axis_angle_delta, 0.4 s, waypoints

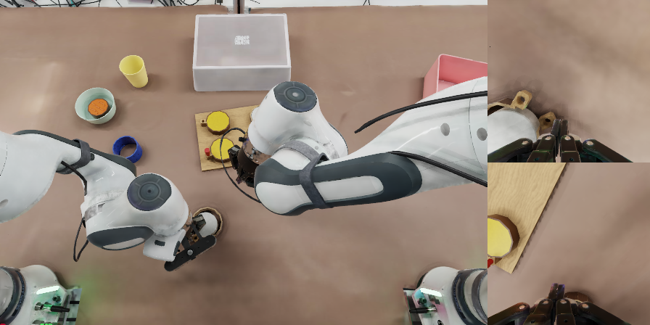R 275 -3 118, -7 26 -96, -74 -66 -13, 0. L 141 143 20, -8 -4 -100, -52 85 1, 0. Camera 19 -15 867, 37 1 -93, 0 -100 0

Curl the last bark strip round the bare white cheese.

right position: 0.0 -0.2 0.3; rotation: 0.19 -0.60 0.78 0.3; gripper: 0.0
left position: 0.2 -0.4 0.0; rotation: -0.08 -0.80 -0.60 0.4; gripper: 0.0
